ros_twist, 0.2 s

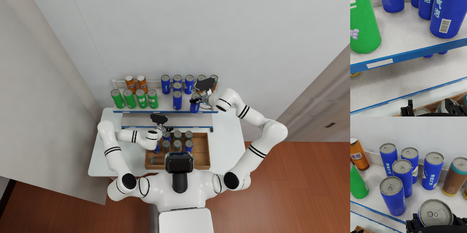R 469 -125 466, 60 22 -77, 33 -94 -1, 56. L 411 60 251, 60 -21 -77, -32 -95 1, 61. Camera -150 29 1319, 51 -2 -86, -5 -100 0

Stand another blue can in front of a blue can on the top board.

right_twist: {linear: {x: 0.141, y: 0.017, z: 0.003}, angular: {x: 0.00, y: 0.00, z: -0.05}}
right_gripper: {position: 0.015}
left_twist: {linear: {x: -0.049, y: 0.030, z: -0.103}, angular: {x: -0.01, y: 0.00, z: -0.05}}
left_gripper: {position: 0.062}
